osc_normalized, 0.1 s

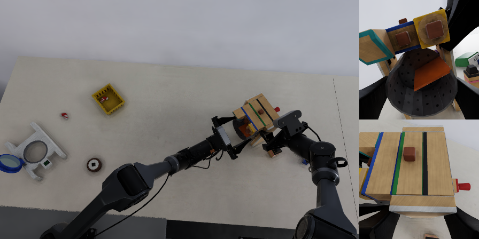R 397 -333 153, 59 37 -72, 53 -85 0, 63. L 405 -242 112, 52 -85 0, -81 -50 -31, 87. Camera 71 -36 966, 39 2 -92, 6 -100 0

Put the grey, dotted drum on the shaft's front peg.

[0.000, 0.000, 0.000, 0.000, 0.000, 0.000, 0.56, -0.001, -0.004, 0.001, 0.000, 0.000, 0.000, 0.08]
